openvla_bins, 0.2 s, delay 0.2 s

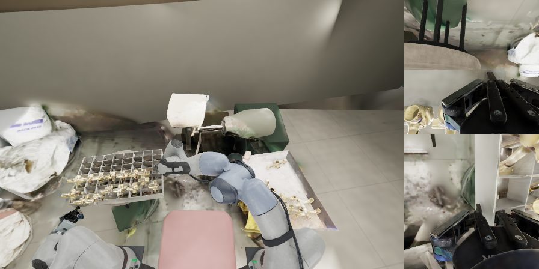R -280 269 1256, -39 64 66, -91 -16 -39, 23. L -759 453 1100, -15 -34 93, -99 11 -12, 0. Camera 1672, 1 -64 -77

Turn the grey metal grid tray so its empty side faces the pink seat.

128 129 128 128 128 128 66 128 125 128 128 128 128 1
